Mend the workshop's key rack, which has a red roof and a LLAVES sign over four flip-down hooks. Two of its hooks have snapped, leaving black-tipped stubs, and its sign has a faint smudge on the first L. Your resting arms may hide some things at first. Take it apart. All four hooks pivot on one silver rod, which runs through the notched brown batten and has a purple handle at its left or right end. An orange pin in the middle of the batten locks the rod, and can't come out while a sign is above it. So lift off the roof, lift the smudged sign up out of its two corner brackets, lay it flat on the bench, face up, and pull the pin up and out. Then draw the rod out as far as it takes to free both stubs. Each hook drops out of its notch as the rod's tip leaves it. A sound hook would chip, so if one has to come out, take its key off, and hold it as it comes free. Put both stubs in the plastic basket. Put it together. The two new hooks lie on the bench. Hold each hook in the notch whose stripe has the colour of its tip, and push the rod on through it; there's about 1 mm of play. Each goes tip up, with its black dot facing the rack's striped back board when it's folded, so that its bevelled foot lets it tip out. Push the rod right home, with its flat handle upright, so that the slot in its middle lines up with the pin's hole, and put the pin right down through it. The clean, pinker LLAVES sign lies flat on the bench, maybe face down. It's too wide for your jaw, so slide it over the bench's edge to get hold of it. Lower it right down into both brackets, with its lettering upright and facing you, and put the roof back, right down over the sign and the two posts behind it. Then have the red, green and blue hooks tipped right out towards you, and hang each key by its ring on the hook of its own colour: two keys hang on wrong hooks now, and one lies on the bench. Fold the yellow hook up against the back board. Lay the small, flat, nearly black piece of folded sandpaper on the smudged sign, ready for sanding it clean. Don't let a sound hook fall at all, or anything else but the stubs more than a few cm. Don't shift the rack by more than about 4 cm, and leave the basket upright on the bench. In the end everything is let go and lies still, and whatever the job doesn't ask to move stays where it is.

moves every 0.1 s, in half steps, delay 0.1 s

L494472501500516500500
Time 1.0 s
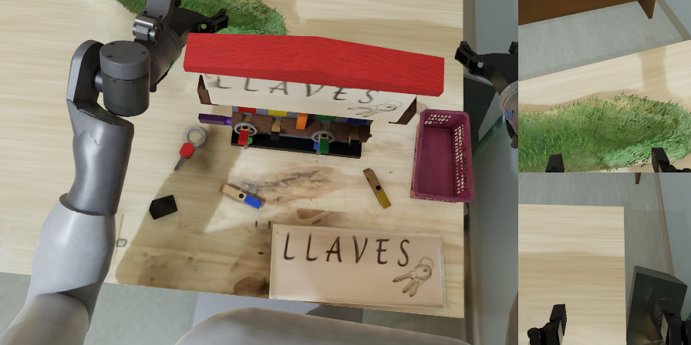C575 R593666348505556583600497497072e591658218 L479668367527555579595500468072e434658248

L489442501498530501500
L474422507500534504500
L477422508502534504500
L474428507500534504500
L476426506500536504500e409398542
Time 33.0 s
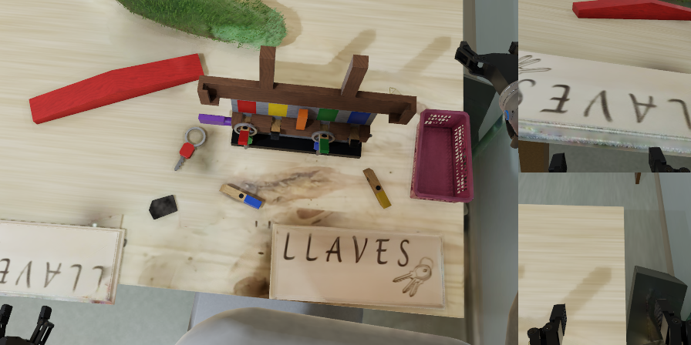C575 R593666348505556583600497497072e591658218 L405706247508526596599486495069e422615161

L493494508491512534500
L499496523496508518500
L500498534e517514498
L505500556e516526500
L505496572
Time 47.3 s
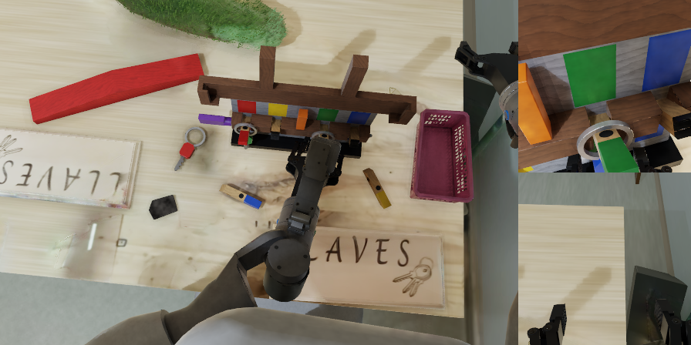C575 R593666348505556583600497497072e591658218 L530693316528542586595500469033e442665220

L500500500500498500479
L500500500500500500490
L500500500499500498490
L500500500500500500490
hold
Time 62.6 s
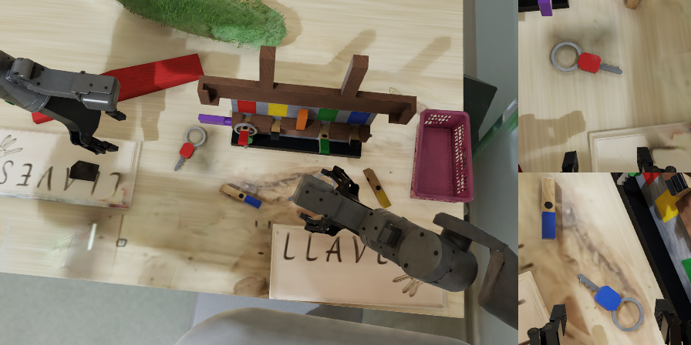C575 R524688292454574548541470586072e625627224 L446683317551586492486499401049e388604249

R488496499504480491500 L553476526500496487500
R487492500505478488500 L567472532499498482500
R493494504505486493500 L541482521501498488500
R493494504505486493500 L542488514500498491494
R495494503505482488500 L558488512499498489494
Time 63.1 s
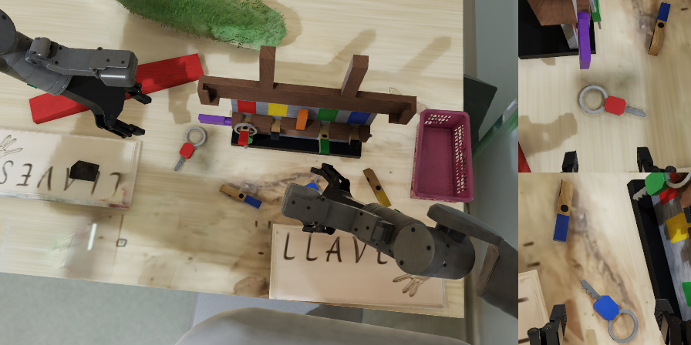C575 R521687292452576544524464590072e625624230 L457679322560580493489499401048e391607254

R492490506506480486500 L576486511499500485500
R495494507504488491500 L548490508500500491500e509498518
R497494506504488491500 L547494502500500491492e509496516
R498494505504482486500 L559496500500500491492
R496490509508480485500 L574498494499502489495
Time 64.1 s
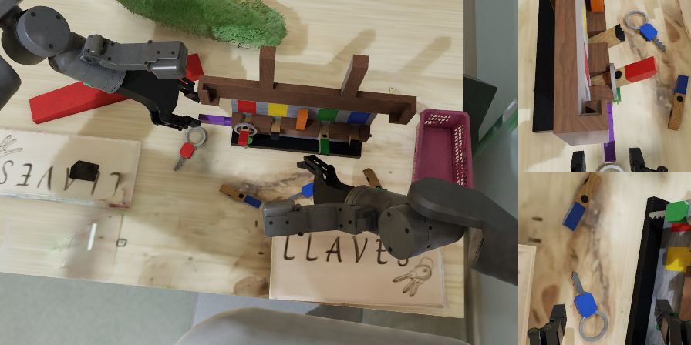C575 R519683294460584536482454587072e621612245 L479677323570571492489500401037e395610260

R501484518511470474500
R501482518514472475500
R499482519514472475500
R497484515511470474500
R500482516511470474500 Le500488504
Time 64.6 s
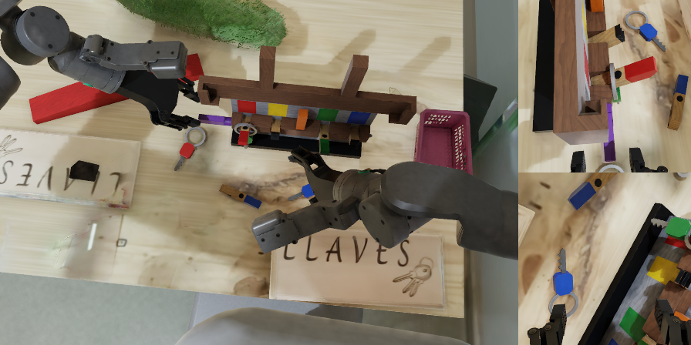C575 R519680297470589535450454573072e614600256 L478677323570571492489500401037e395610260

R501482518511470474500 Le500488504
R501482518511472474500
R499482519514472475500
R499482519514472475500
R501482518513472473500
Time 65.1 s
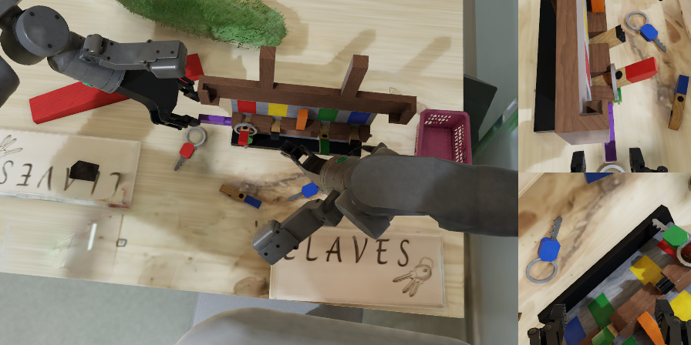C575 R519676300482591538423463552072e605587264 L478677323570571492489500401037e395609260

R498480522513472473495
R498480522513472473495
R499478523513474473491
R497476524513474473494
R495474530515476474485
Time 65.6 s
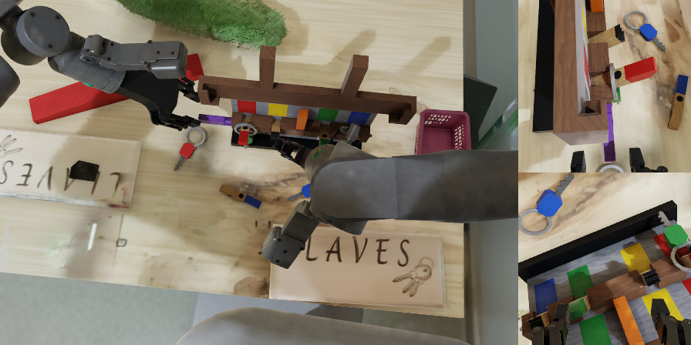C575 R519671305494590544406480528064e595577268 L479677323570571492489500401037e395609260

R497474529515482476487
R498480522512488480491
R497484520510490485483e462464502 Le500488504
R497488515508492489485e468468499 Le500488504
R500486516506494490490
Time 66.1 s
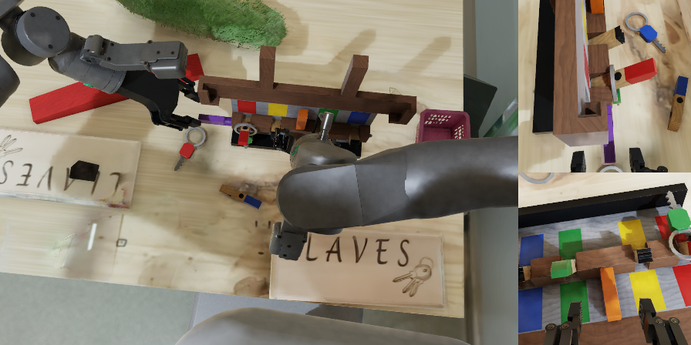C575 R518666310502585553401493515039e585569270 L479677323570571492489500401037e395608260

R498488513506494490500
R498490513507496492500
R498490513507494492500
R499492512503496494500
R498496505e485486497
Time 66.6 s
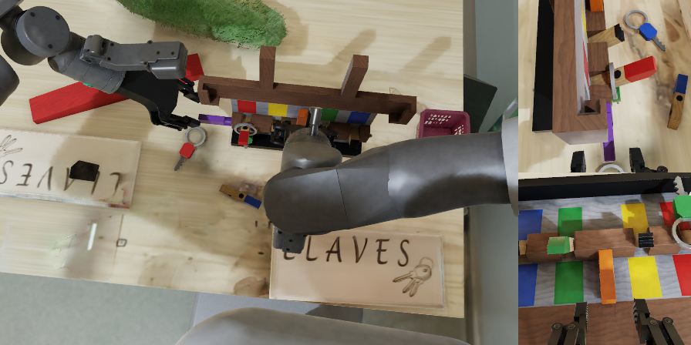C575 R518664313506582557401500510038e581565269 L478677323570571492489500401037e395607261

Re489488497
hold
hold
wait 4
R503512510
R503522519
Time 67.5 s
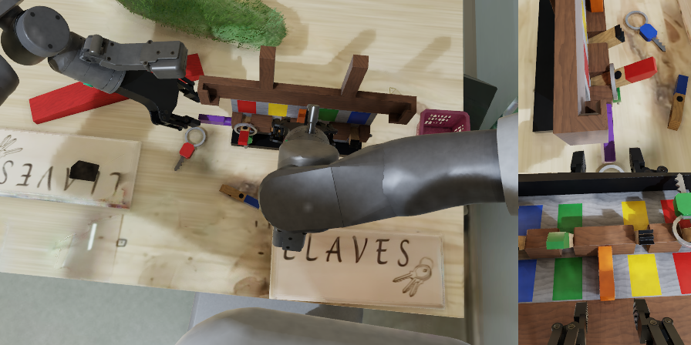C575 R518664314506582557401500510038e579564269 L479677323570571492489500401037e395607261

R505526518
R503516510
R502514508
R500514509
R503514510
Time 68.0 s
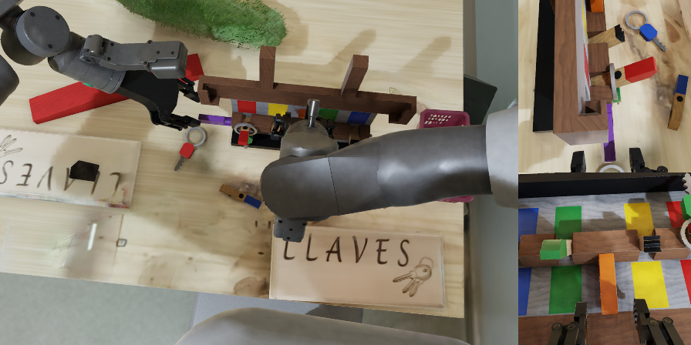C575 R518669317506582557401500511038e579567271 L479677323570571492489500401037e395607261

R502512508
R502512508
R500514509e504520507
R502510508e506520506
R501506502500502500469
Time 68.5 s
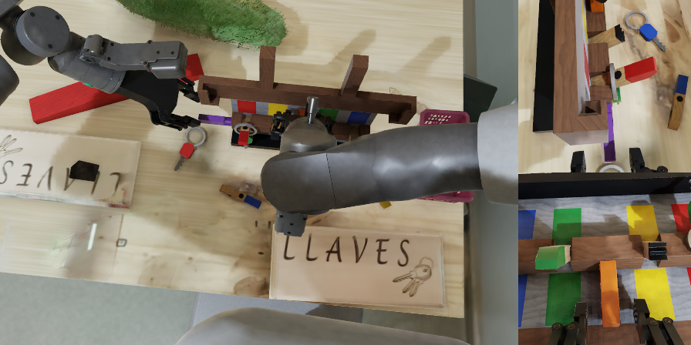C575 R519672319506582557401500510038e579569271 L479677323570571492489500401037e395607261

R500500500502500499469
R498500501501500502480
R500500500500500500494
R500500500500500500494
R499500498500500500494
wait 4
R500480500
R500462500
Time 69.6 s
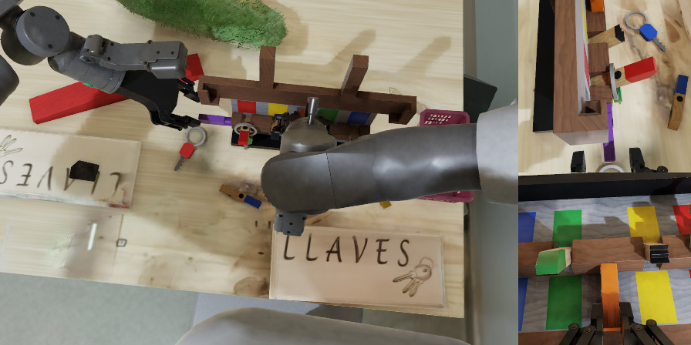C575 R519671319506582557401500511013e579569271 L479677323570571492489500401037e395607261

R498450501
R499450503
R498464479
R497480452
R508502434489508508490
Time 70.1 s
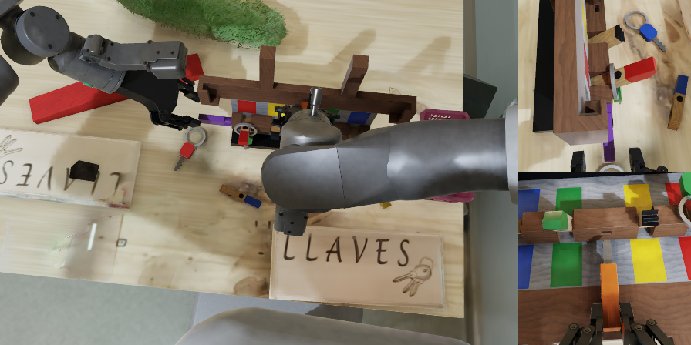C575 R518662315506582557401500511014e583565269 L479677323570571492489500401037e395607261

R521514434478516519490
R518520449478524523490e548508488
R504522457479526525490e535512493
R498520467481524524490
R497522470481526524490
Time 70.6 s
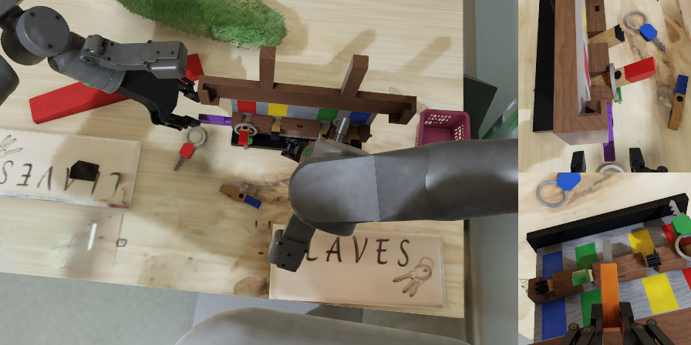C575 R521666302499591541406485531014e591568267 L479677323570571492489500401037e395607261

R493522470482526526490
R491522471482526526490
R489524472481528524490
R488524473481528524490
R488522473482528526490
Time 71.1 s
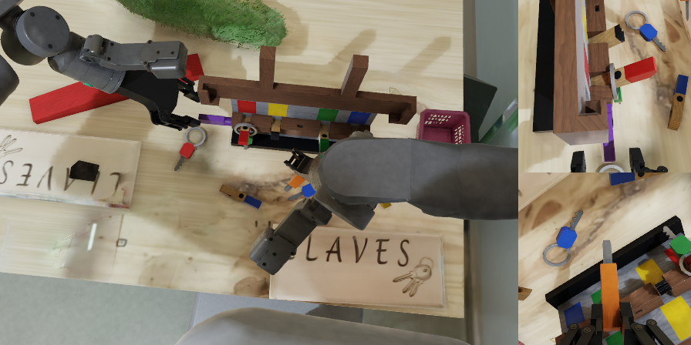C575 R518671295487595527421473555014e601578265 L479677323570571492489500401037e395607261

R490522473482528526490
R489522472482526526490
R488524473481526524490
R488524473481528524490
R489522474482528526490
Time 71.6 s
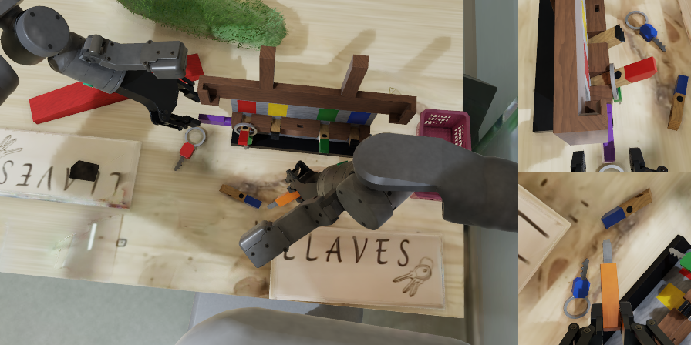C575 R515677288471594518444468577014e609591261 L479677323570571492489500401037e395607261

R489522472482528526490
R489524472481528524490
R489524472481526524490
R489524472481526524490
R488524473480528527490
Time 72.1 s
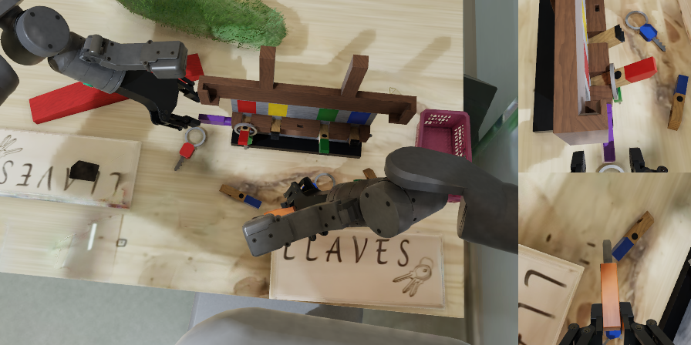C575 R512682282454588512471472592014e617605252 L479677323570571492489500401037e395607261

R487524471480528527490
R487526471481526524490
R486526469481526524490
R484528470482526526490
R481530469483526527490
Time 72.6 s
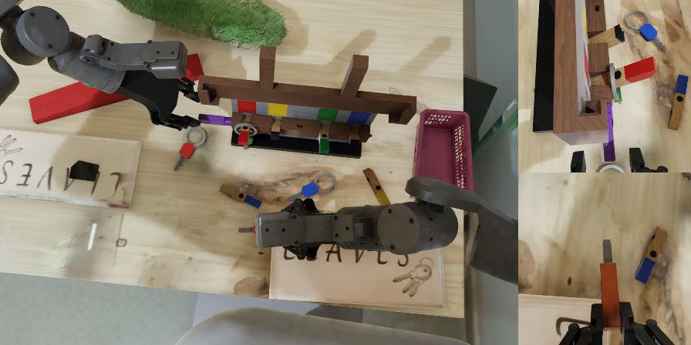C575 R508687276438577512499483599014e622617241 L479677323570571492489500401037e395607261

R476536468481524528490
R473542467481524528490
R470546469486520525490
R469542471493512520490
R471536475494508514490
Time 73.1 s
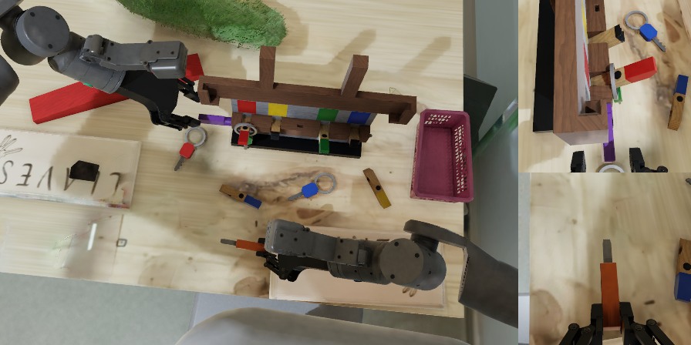C575 R500696269424562517519496598014e622627231 L479677323570571492489500401037e395607261

R476530481495506512490
R481524485496504509490
R491516491
R495516496e494514489
R500518500e494512489
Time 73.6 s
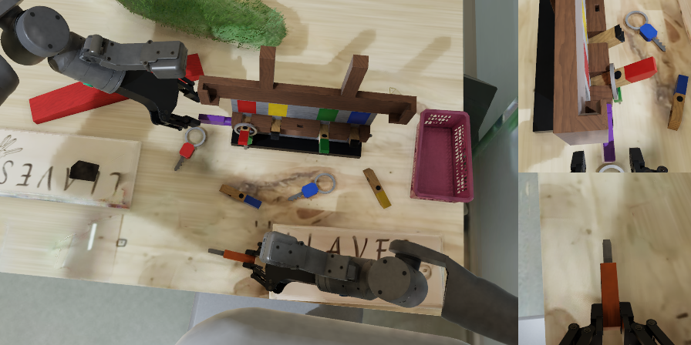C575 R496701266420558518521500598014e619632229 L479677323570571492489500401037e395607261

R500518500
R500516500
R500512500
R502512499
R499514498
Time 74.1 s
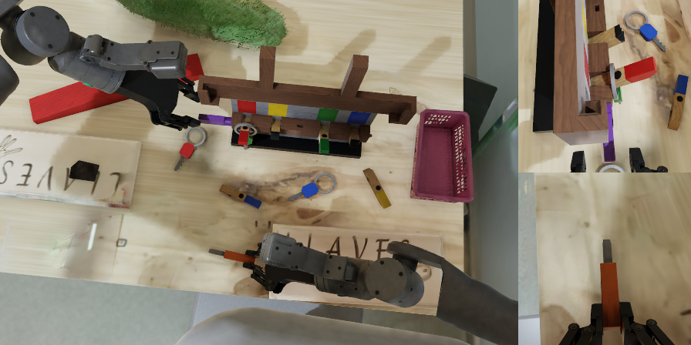C575 R496704267420558518522500598014e618634228 L479677323570571492489500401037e395607261

R499512498500500500524
R501506497500500500524
R502504499500500500519
hold
hold
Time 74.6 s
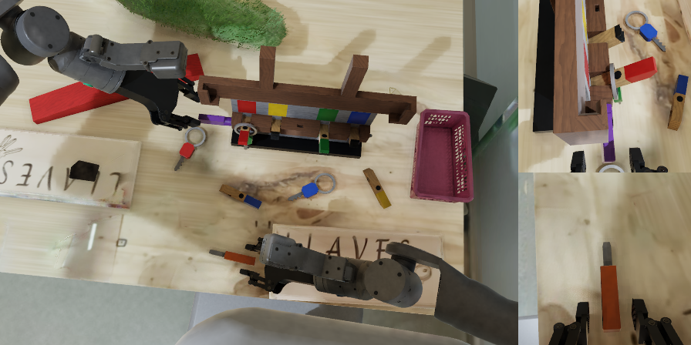C575 R496705267420558518522500598035e618634228 L479677323570571492489500401037e395608261

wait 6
R500476500 L511512499
R500452500 L521524498
R516446512508488494500 L528534494497500499500
R533460523517476484500 L527534495
R543468534520472478500 L526534493
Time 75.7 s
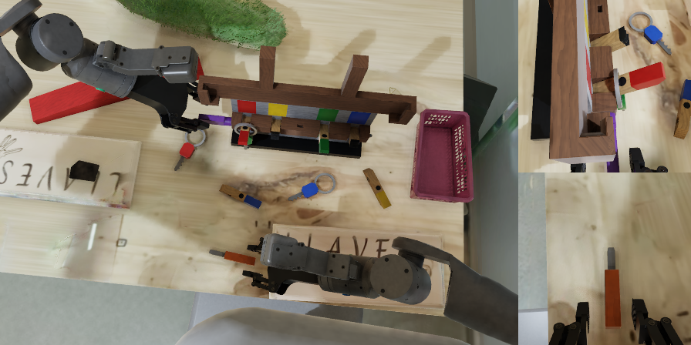C575 R499698267423562514513495599035e621629230 L483682323570571492490500401037e396609262

R541468530518472479500 L526534493
R539466531519472481500 L517522493498500501469
R542468532518472479500 L507510496500500500470
R541468530518472479500 L502502499500500500480
R541468530520472478500
